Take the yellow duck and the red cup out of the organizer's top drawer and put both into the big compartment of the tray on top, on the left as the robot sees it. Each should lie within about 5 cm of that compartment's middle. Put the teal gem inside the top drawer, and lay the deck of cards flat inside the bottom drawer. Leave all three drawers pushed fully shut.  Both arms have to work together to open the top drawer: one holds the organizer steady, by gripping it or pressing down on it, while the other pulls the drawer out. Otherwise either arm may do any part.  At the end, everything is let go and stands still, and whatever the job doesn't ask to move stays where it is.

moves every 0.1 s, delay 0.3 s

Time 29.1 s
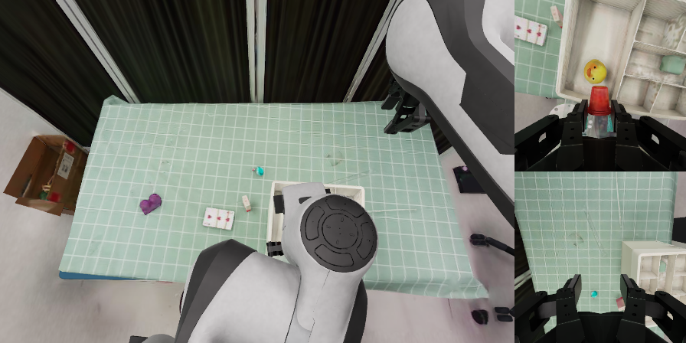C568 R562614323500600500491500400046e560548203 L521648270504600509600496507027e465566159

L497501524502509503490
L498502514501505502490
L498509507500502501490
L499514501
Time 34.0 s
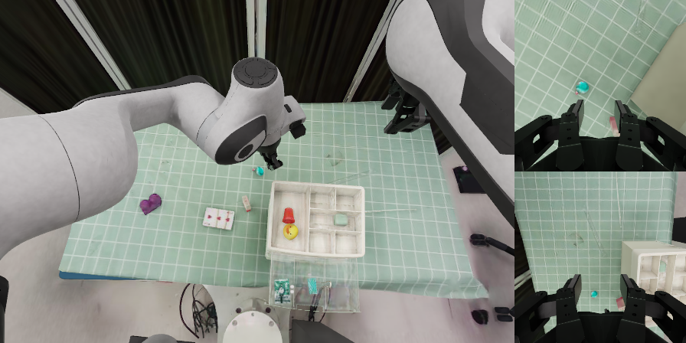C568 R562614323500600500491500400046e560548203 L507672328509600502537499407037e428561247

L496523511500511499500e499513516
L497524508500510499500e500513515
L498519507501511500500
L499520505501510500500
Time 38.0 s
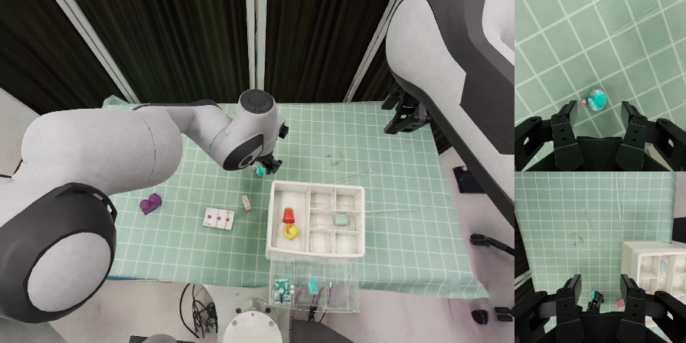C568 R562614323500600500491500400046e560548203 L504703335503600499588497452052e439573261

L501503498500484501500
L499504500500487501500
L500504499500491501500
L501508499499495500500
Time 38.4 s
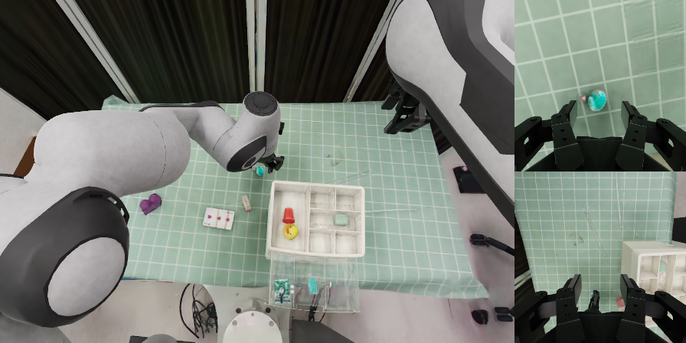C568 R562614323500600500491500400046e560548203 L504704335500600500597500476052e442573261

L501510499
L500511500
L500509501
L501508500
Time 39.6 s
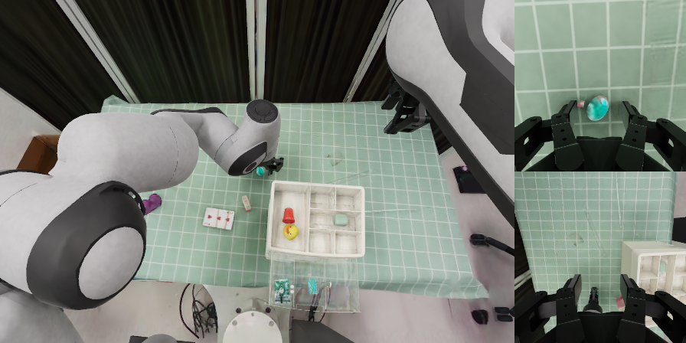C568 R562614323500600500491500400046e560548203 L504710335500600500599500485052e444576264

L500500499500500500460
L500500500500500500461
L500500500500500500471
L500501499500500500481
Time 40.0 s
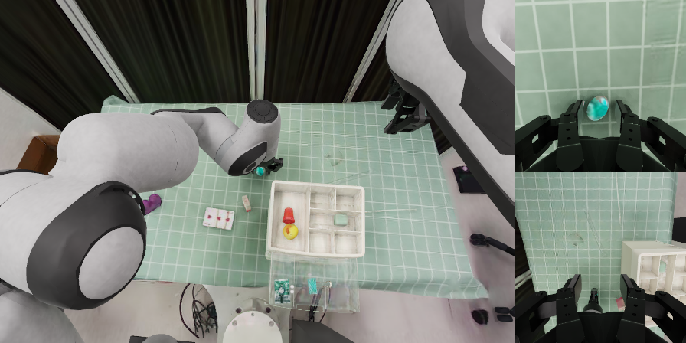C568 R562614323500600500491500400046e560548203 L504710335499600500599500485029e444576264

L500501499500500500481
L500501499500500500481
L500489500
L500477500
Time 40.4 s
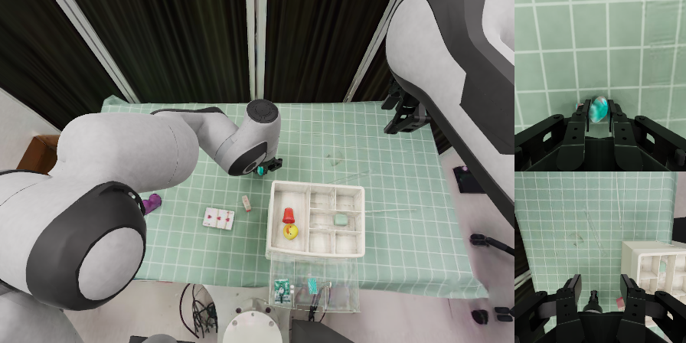C568 R562614323500600500491500400046e560548203 L504710335499600500599501485019e444575262

L501460495
L503452490
L506449485
L508448482
L509449479
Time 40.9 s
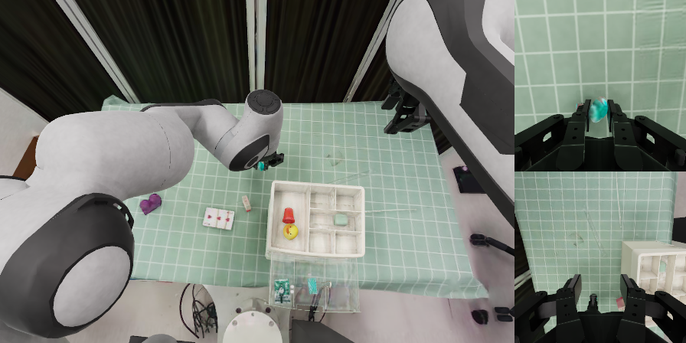C568 R562614323500600500491500400046e560548203 L504696334499600501599501485019e443569256

L509450477
L510451477
L510451477
L510450477
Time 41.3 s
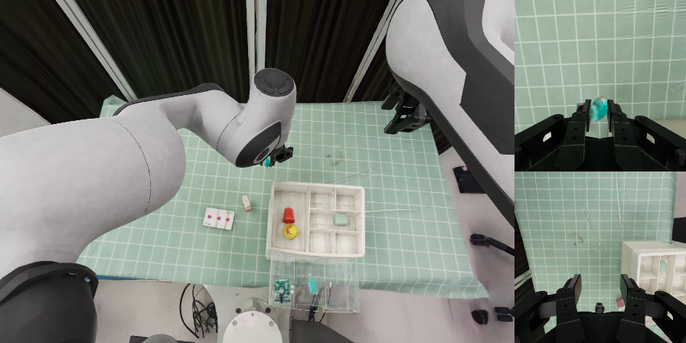C568 R562614323500600500491500400046e560548203 L508674327499600501599501485019e444558241

L510451476
L510458470
L510465465
L508482462
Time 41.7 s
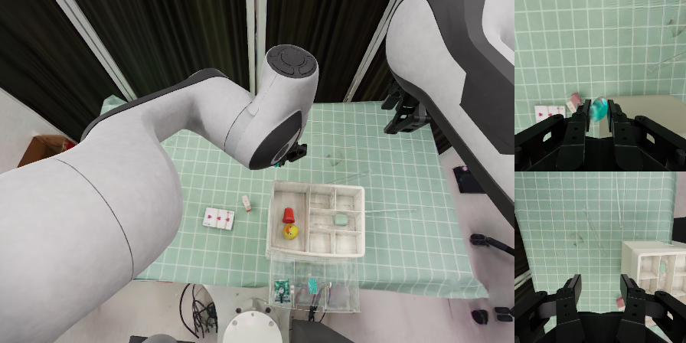C568 R562614323500600500491500400046e560548203 L513653317499600501599501485019e446551224

L507494463
L506502464
L504501480e498499484
L504502480e497499485
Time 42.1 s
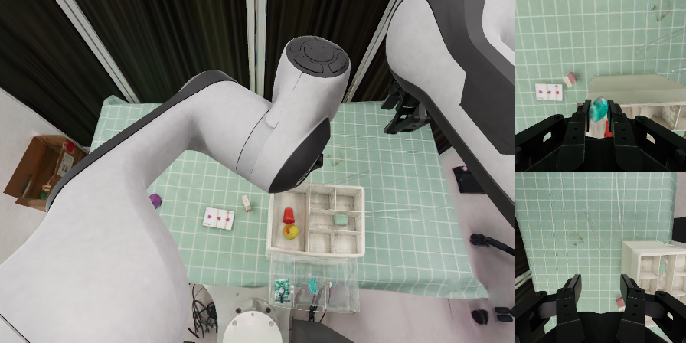C568 R562614323500600500491500400046e560548203 L516643302499600500599501485019e449549208

L504507474
L505510464
L504504475
L504504477
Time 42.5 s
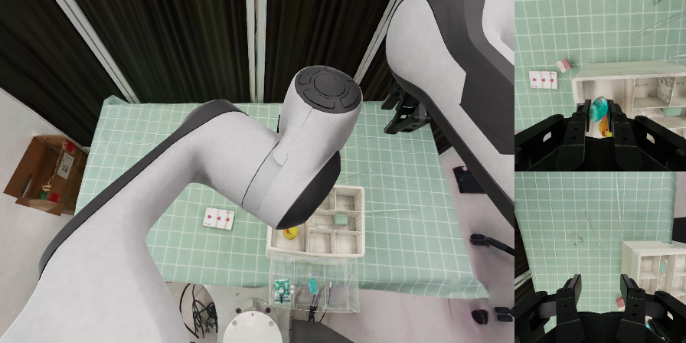C568 R562614323500600500491500400046e560548203 L518644292499600499599501485019e449548199

L504508474
L506510463
L505505475
L504505478
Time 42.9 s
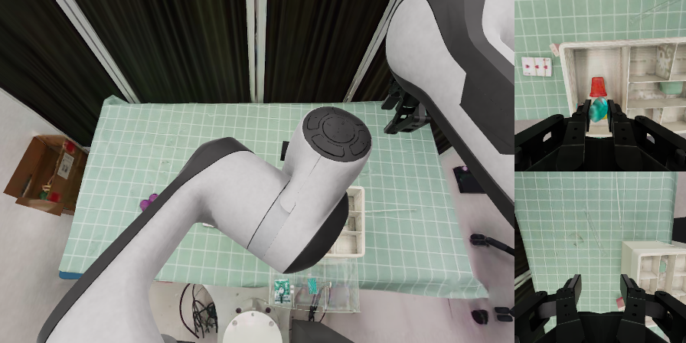C568 R562614323500600500491500400046e560548203 L519647281499600499599501485019e449549189

L504509475
L506511464
L504506475
L503509479
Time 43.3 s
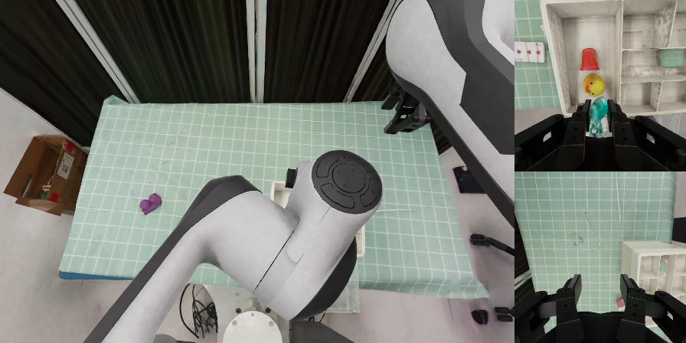C568 R562614323500600500491500400046e560548203 L521649269499600499599501485019e448551181

L504516478
L506521468
L506524472
L503526481
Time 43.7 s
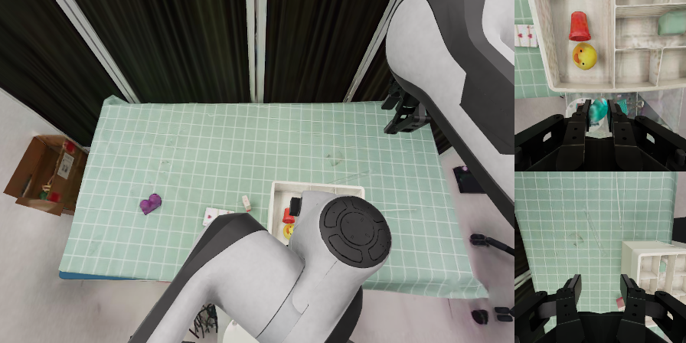C568 R562614323500600500491500400046e560548203 L523653258499600499599501485019e446552175

L502519492
L501517498
L502516500
L500521500
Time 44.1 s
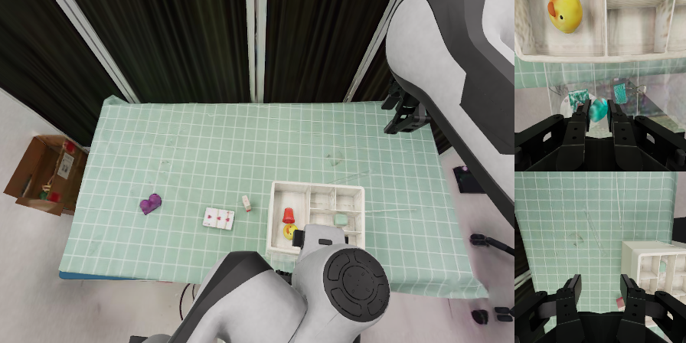C568 R562614323500600500491500400046e560548203 L524663249499600500599501485019e445553173

L500513500
L500508501
L501509500
L500512500
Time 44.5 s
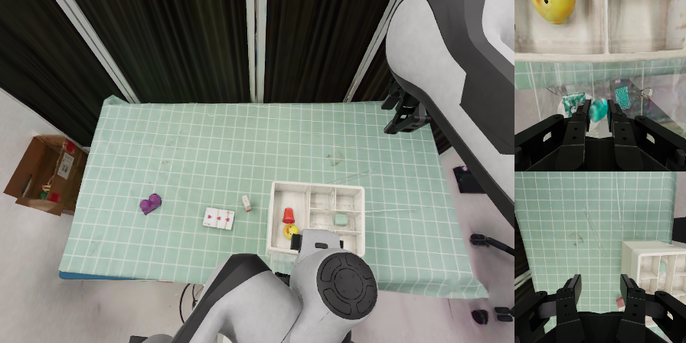C568 R562614323500600500491500400046e560548203 L524669250500600500599500485019e447552177

L500510500
L500507500
L501508500
L500509500
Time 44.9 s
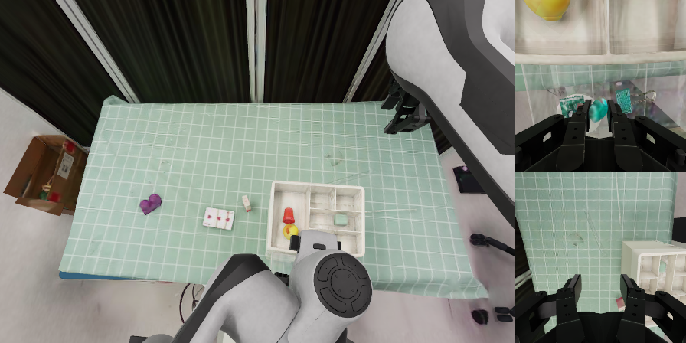C568 R562614323500600500491500400046e560548203 L524672250500600500599500485019e448551179

L500507501
L500503500
hold
hold
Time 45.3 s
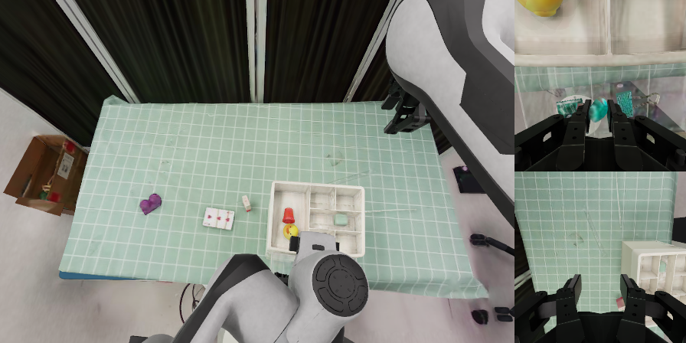C568 R562614323500600500491500400046e560548203 L524675250500600500599500485019e449551181

hold
hold
L500500500500500500517
L500500500500500500517
L500500500500500500517
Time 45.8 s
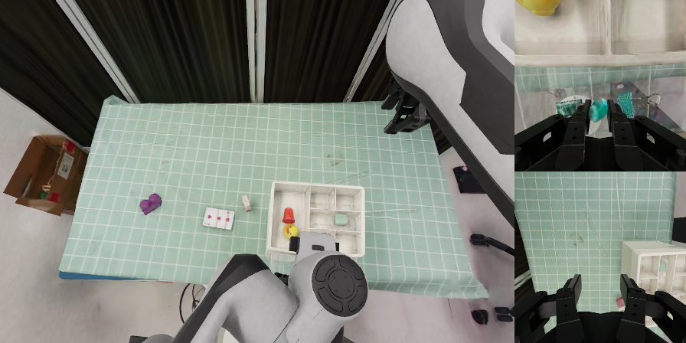C568 R562614323500600500491500400046e560548203 L524675249500600500599501485019e449551181

L500500500500500500509
L500489500
L500478500
L500467499
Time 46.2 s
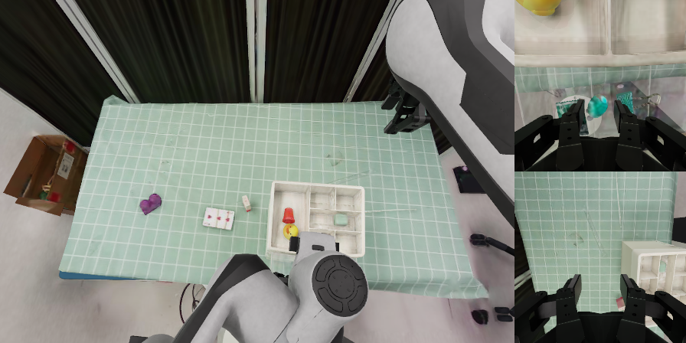C568 R562614323500600500491500400046e560548203 L524675249500600500599501485036e449551180

L500465498
L497475490502500500500
L494483482506499499500
L490494470509498499500
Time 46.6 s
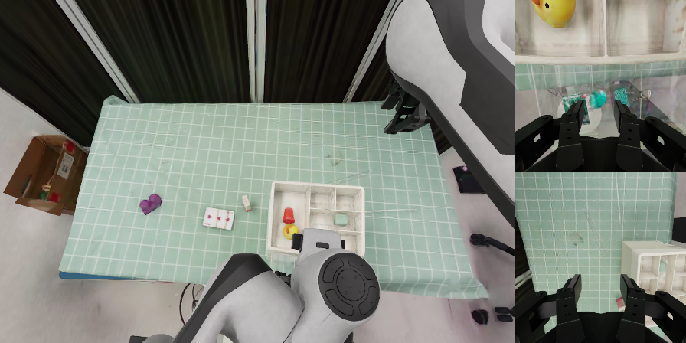C568 R562614323500600500491500400046e560548203 L524664250499600501599501485036e445554172

L487498465509498499500
L489501469508498499500
L490504472508498499500
L489508471509498499500
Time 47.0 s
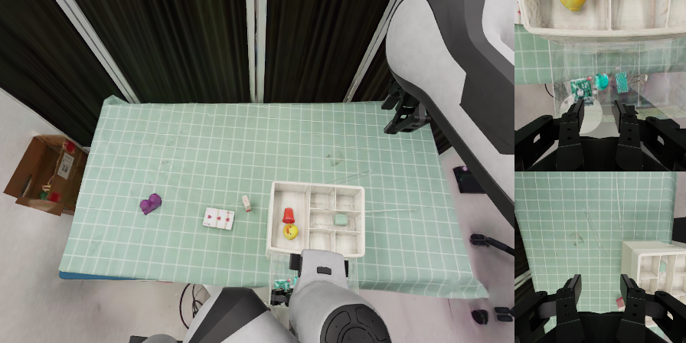C568 R562614323500600500491500400046e560548203 L521659240500599512599501487036e436561158

L492507480506498499500
L491513491505499498500
L490521501504499499500
L492527506504499499500e506505494
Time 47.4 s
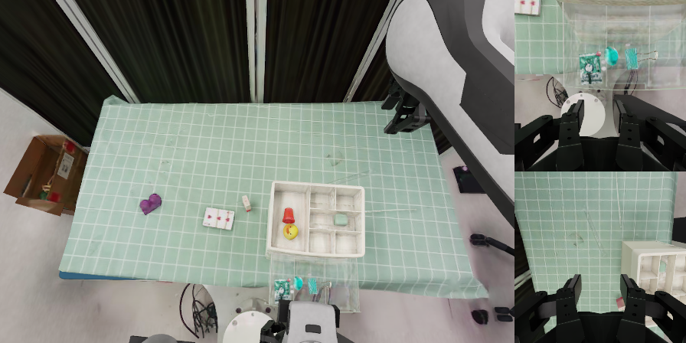C568 R562614323500600500491500400046e560548203 L517661230501597523599502490036e425569147

L498524508e515499498
L503511523501500499500
L503504533502500500500
L504500536503500500500
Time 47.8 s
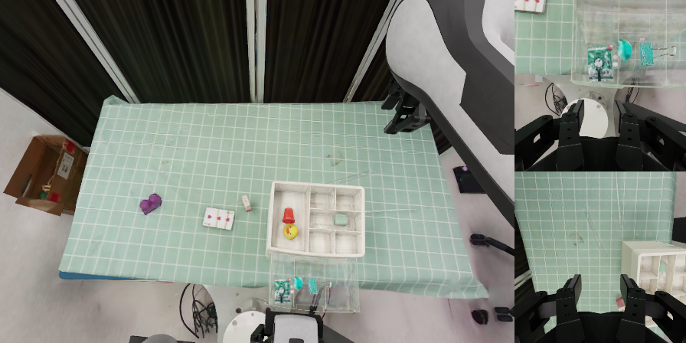C568 R562614323500600500491500400046e560548203 L513671231502596529600501492036e424572144

L504500535504500500500
L503500526
L503500523502501500500
L503500520502501500500e519497506
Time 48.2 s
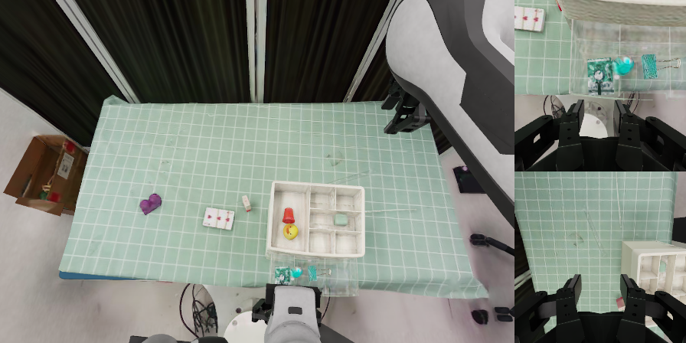C568 R562614323500600500491500400046e560548203 L515672245502594533600501492036e436568147

L502500520503500500500e519498505
L502500517
L502500509
L502500508501501499500
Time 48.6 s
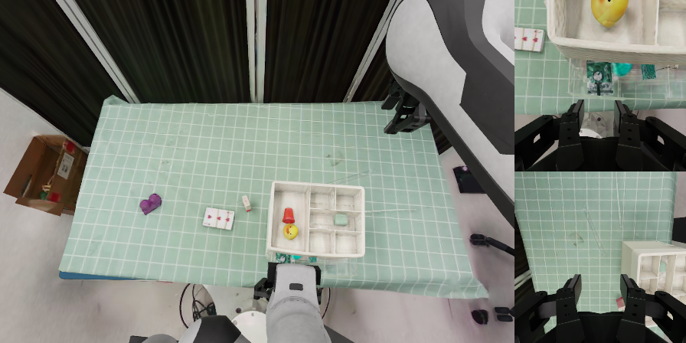C568 R562614323500600500491500400046e560548203 L515672255502593536600501492036e444565151

L501500508
L501500508
L500501508e510501501
L501500508501500500500e510502500
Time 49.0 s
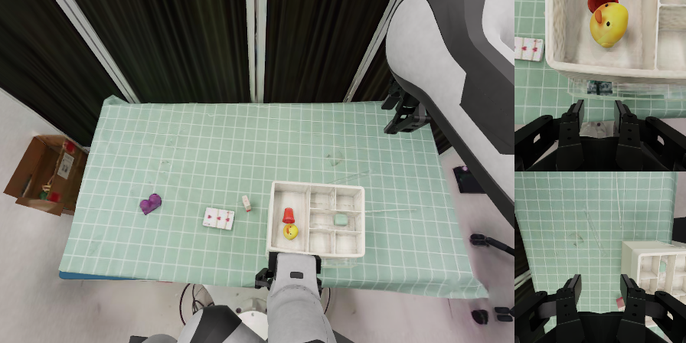C568 R562614323500600500491500400046e560548203 L516672258503593538600500492036e448565153

L501500507
L501499506
L501499504
L501499503
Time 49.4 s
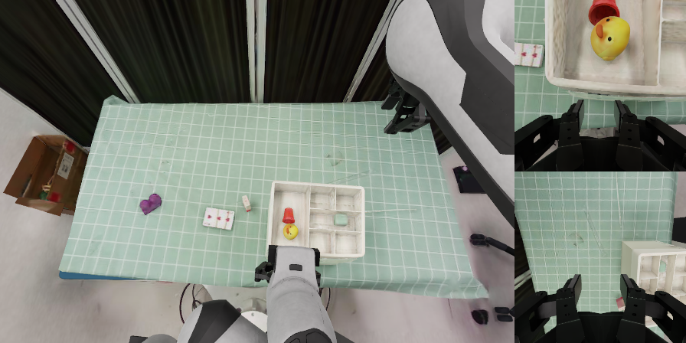C568 R562614323500600500491500400046e560548203 L516672261503592539600501492036e451564154

hold
hold
hold
R500500500500500500460 L500499491500501500539
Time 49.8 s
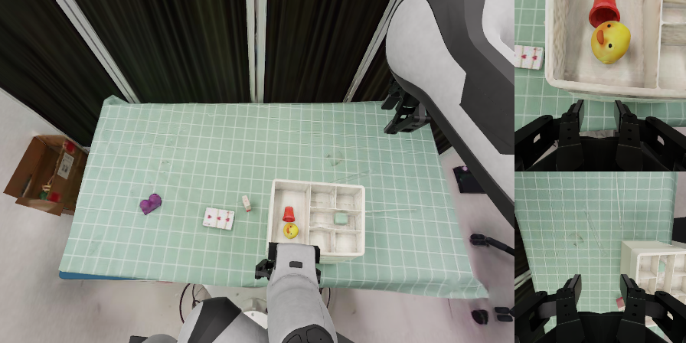C568 R562614323500600500491500400046e560548203 L516672262503592538600501492036e451564154

R500500500500500500460 L499499481500502501539
R500500500500500500460 L496495481499506502536
R500500500500500500466 L494490489498510503526
R500500500500500500475 L491488499496512503517
R500500500500500500484 L489488502496512503507
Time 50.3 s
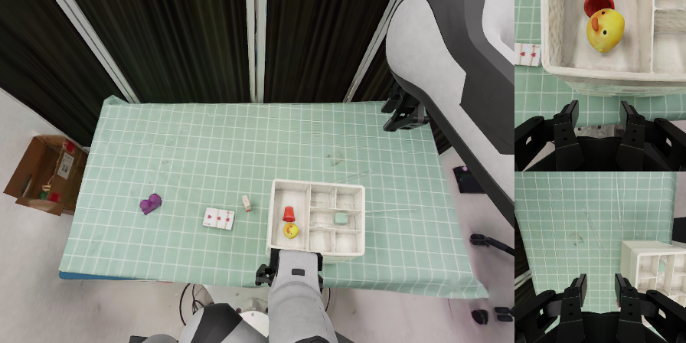C568 R562614323500600500491500400025e560548203 L516671257503592539599502487058e448565152

R500500500500500500492 L489488501496511503500
L488488501497511503500e488502496
L488488505497511502500e492502496
L488489506497512502500
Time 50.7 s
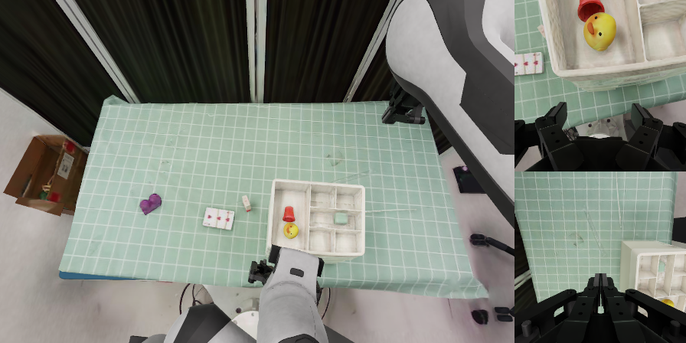C568 R562614323500600500491500400001e560548203 L513666258505594533595506469075e442565151

R496503494501496499499 L490493507497512502500
R492507488502492498499 L492495508497511502500
R487513479503488496499 L494497507497511502500
R485516474504485495499 L494497508497512502500
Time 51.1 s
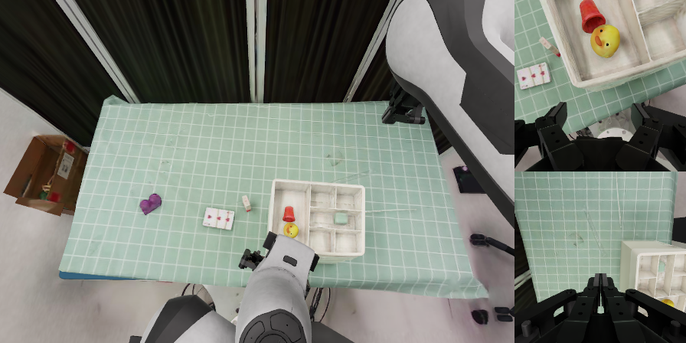C568 R562614323500600500494500400001e559548201 L508661261507595530588508453075e439564152

R491511483503491497499 L496498504498507501500
R491510484503491496499 L496501502498506500500
R489512481502486495499 L495501503498510501500
R488512482502490496499 L495501503498507501500
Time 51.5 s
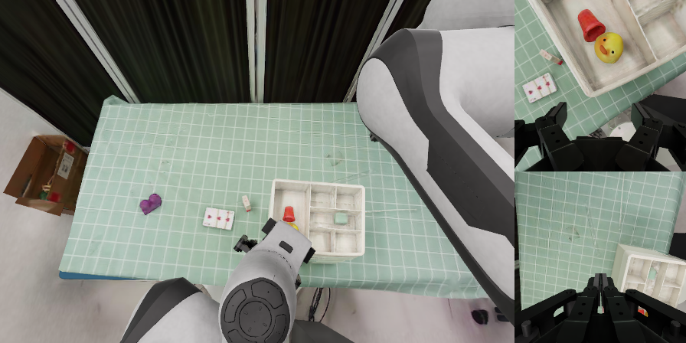C568 R556619314505600504511504401001e558547191 L506660265509596525580508440075e438561156

R489511480502490497499 L493502503498507501500e501497504
R491511481502486495499 L492502502498510501500
R490511484502490496499 L492502502498507500500
R488511482503490496499 L490503503498507500500
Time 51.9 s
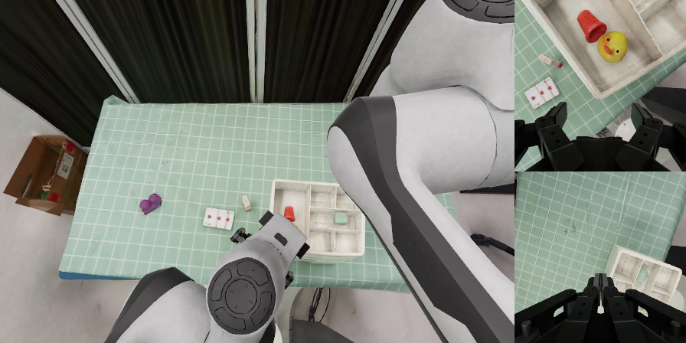C568 R551623307509599507528504404001e557547182 L504660266510597523572509431075e438559159

R489512480502486495499 L490505502498510501500
R490512482501490496499 L491504502498507500500
R488511481502490496499 L491506505499507500500
R489510481502487494499 L490508506499510501500
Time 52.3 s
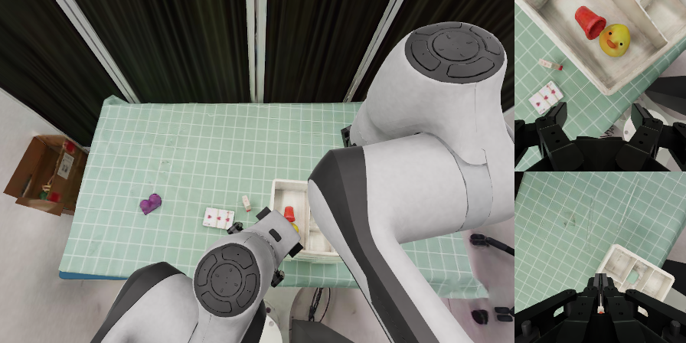C568 R546628299514598512547504412001e557548175 L500661268512597519562508422075e437558161

R490511483502491496499 L491508505498507500500
R488511481501490495499 L490510508498507500500
R489511481500486494499 L490512511499510500500e506492519
R489510483501490495499 L491510509499507500500
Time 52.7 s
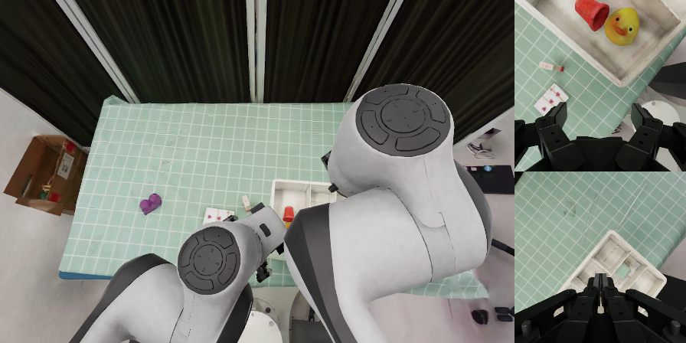C568 R540633291519597516559502420001e558550167 L496664271513598516554506416075e437555166

R488511481502490496499 L490511511499507500500
R490511480500487494499 L491513510499510500500
R489511483500491495499 L491512509498507499500
R488510482501491495499 L489514512498507499500
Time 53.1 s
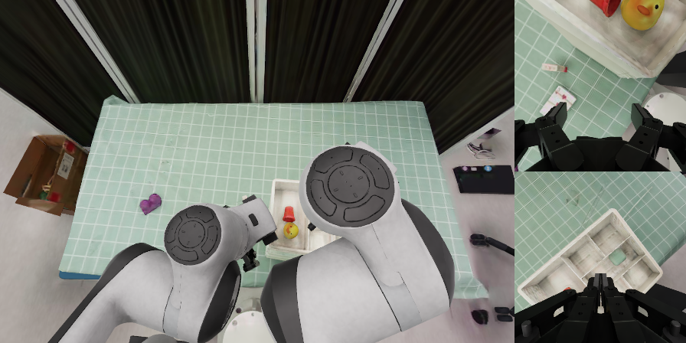C568 R536636284523595520572497431001e559552160 L492668275514598514543506410075e439552174

R488511481500486493499 L490514513499510500500
R489511482500490495499 L490514510499507500500
R489511482501491495499 L489516510499507500500
R489511482500487493499 L489515510499510499500
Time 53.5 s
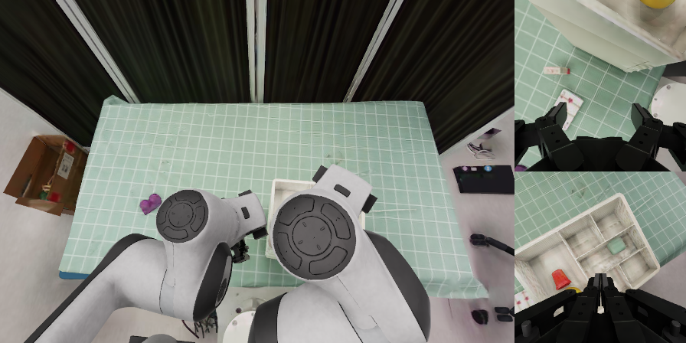C568 R530641276528593523583489445001e561554155 L488674280516598510530505405075e440549183

R488511483500491495499 L490513508499507499500
R488511481500491495499 L489515511499507499500
R489511482499487493499 L489516510499511499500
R489511483499491494499 L490514508498507499500
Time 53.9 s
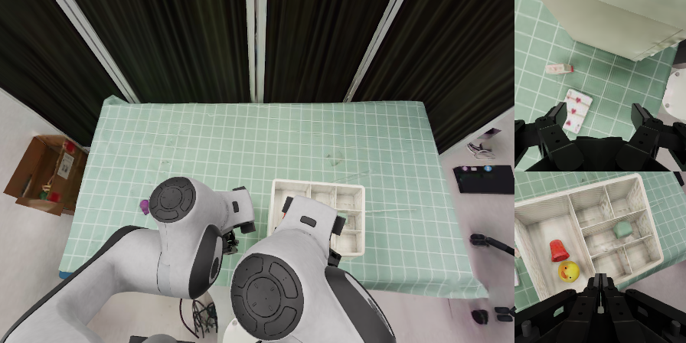C568 R524647268532591528589481458001e564556152 L482681285517598507520503402075e441548195

R489513484500491494499 L488516510499507499500
R488515485498487492499 L490516510500510499500
R488515486499491494499 L490514506499506499500
R489515489499493495499 L490515508499506499500
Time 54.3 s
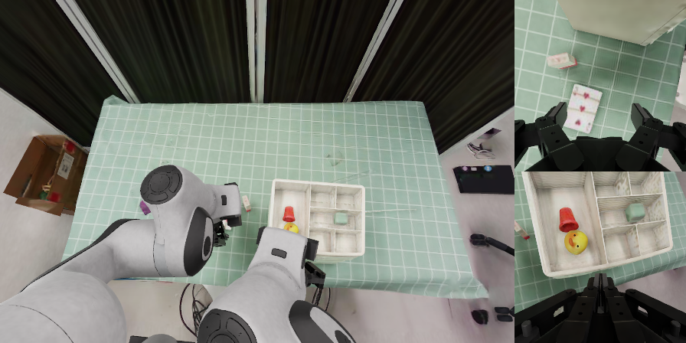C568 R520650262536588531592473472001e566557151 L478686289518598504507502400075e442547206

R491513494499491494499 L494511507500508499500
R487517490499491494499 L490514508499507499500
R492510494500495497499 L494510505499504499500
R496506498499496497499 L497505504499503499500
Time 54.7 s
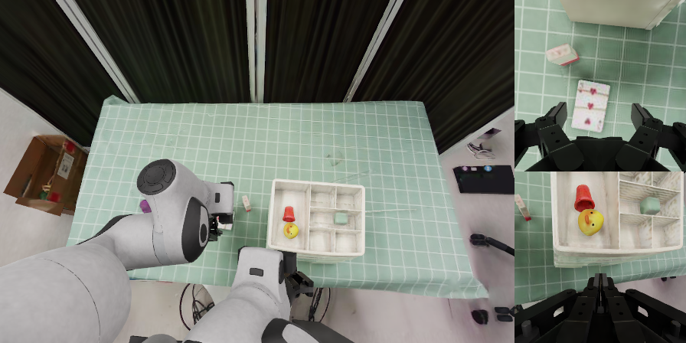C568 R515657256540585534592463487001e565556152 L474692293520598501496502400075e442548214

R495508497499495496499 L498505502499504499500
R493510495499496497499 L495507503499504499500
R494507497500497498499 L496506503500503499500
R496505499500497498499 L498504502500502499500
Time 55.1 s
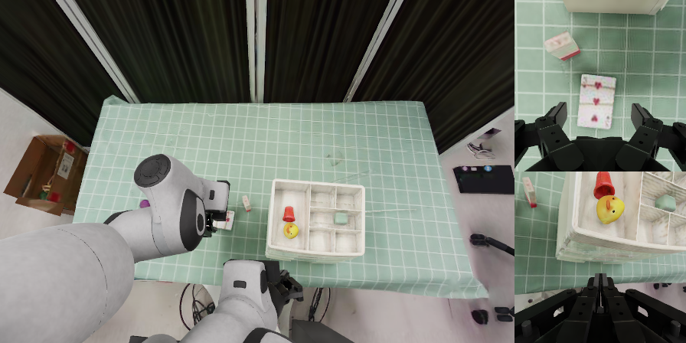C568 R513661254542583536590457495001e563554156 L471696295520598499490501401075e442549220

R495506498500497498499 L498504501499502499500
R495506497499497498499 L497505502499503499500
R495506498499497498499 L497505503
R497504499 L499503501
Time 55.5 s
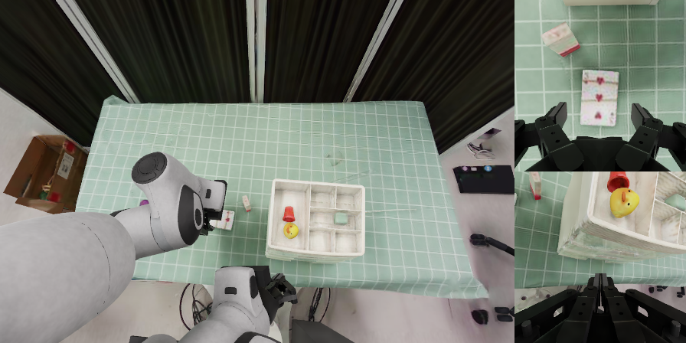C568 R511664252543582537589454499001e562553158 L469698296521598498486501401075e442550224

R498502500
hold
hold
hold
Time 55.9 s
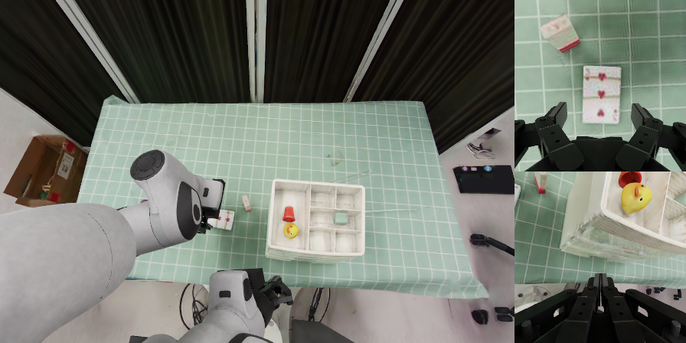C568 R510666251543582537588453502001e560552160 L468699297521598497484501401075e442551226

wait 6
R500511502
R500522505
R501534507
R500535509
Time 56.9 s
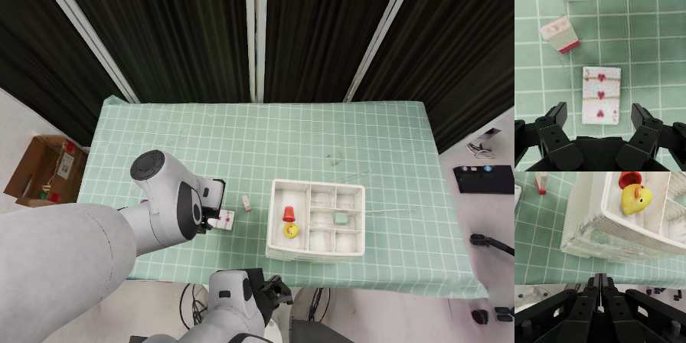C568 R510666252543582538588453502001e558552163 L468699297521598497484500401075e442551226

R499532508
R499532508 L500504499
R500533508 L500507499
R500535509 L500510499500501500500
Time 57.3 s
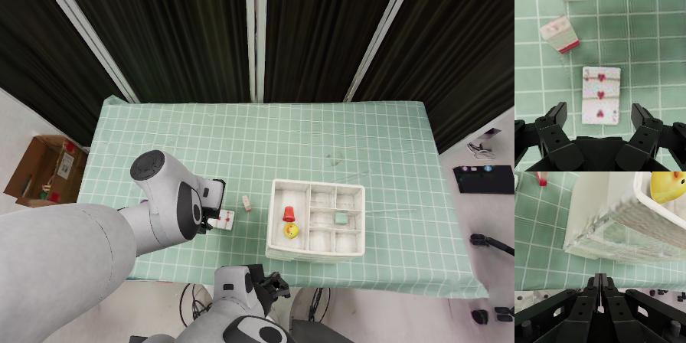C568 R510681254543582537588453502001e551549175 L468699297521598497484500401075e442551226

R500533510 L500512501
R499527510 L501511501
R499521508 L501510502
R499515509 L501510501
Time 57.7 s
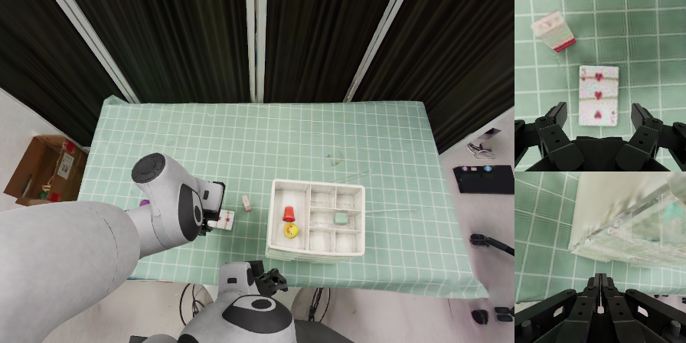C568 R511695258543582537588453502001e545549195 L468702296522598496483500401075e443552228

R500511510 L501510502
R501509510 L501510501
R501506507 L500507502
R501505504 L500505502
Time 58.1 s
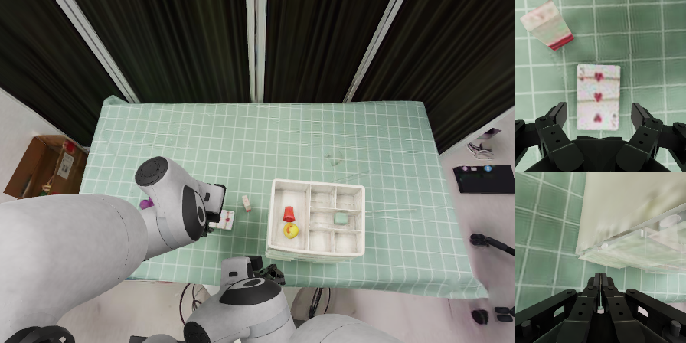C568 R510702261543582537588453502001e544552212 L468706296522598496483500401075e443553232

R501505502 L500505502
R500507502 L501507501
R500507503 L501507501
R500507503 L501507502
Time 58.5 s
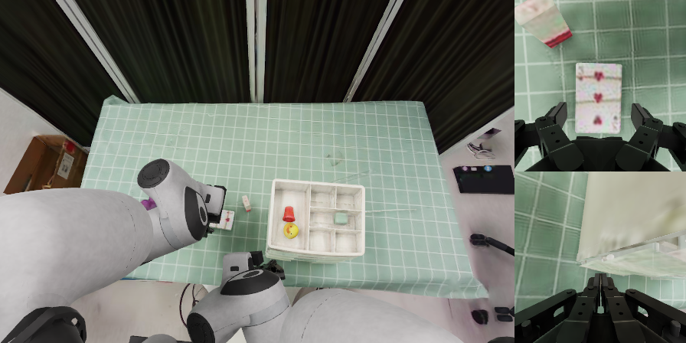C568 R511705263543582537588453502001e544554218 L468709296522598497483500401075e444555235

R501505502 L501505502
R500500500 L500500500
R500500500 L500500500
R501495499
